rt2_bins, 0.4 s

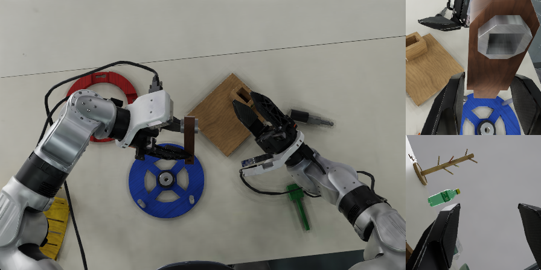R 348 -92 138, 67 64 37, -10 -42 90, 52. L 285 9 141, -17 -84 -51, -97 6 23, 39. Camera 87 -5 919, 26 -2 -97, -6 -100 0

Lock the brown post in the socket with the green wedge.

0 127 110 117 172 198 134 90 166 89 133 147 98 193 255
